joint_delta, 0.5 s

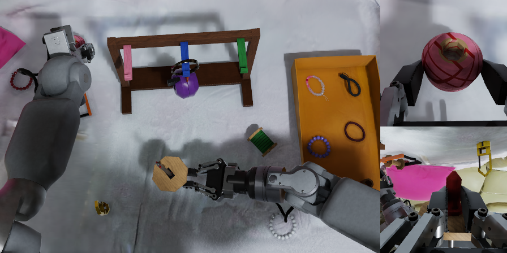R joints -15 56 -67 73 -135 -23 25, 401 91 99, 8 94 -33, -100 8 -2, 16. L joints 21 -68 5 -43 -57 29 -24, 729 373 46, 63 17 -76, 31 -95 3, 62. Camera 146 40 1229, 32 2 -95, 7 -100 0

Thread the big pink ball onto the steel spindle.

R500500500500500500500484 L622630483181379565416459
